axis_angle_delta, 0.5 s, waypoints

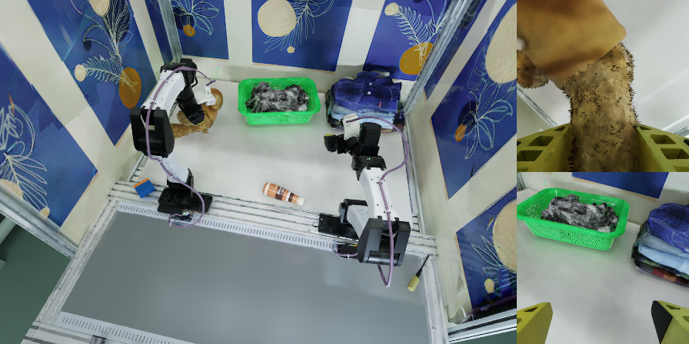R 271 -225 221, 83 41 -37, 47 -88 8, 75. L 265 327 204, 20 2 -98, -66 -74 -15, 40. Camera -502 -85 981, 58 12 -81, 20 -98 0

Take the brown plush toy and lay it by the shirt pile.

right position: -6.2 8.7 5.1; rotation: -0.35 -0.28 0.89 18.2; gripper: 7.4
left position: 0.9 -14.4 2.5; rotation: -0.10 -0.04 -0.99 42.7; gripper: 0.0
